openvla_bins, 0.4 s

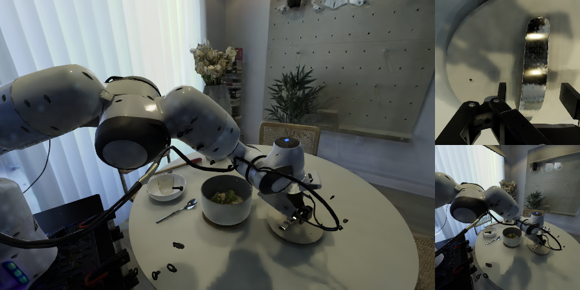R 286 265 781, 25 81 53, -55 -33 77, 59. Camera 603, -1 -92 -40

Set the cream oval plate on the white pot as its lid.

128 128 128 127 129 129 47
